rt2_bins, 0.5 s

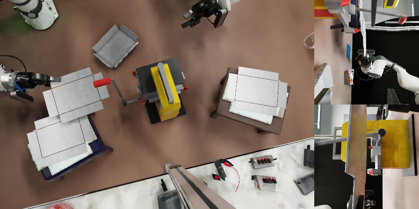R 476 -407 196, 21 98 1, 0 1 -100, 3. L 332 214 211, 31 -95 0, 0 0 100, 70. Camera 872 -43 1078, -20 5 -98, 23 97 0

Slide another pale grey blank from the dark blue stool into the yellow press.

0 57 198 135 129 127 147 255 128 128 128 128 128 128 53
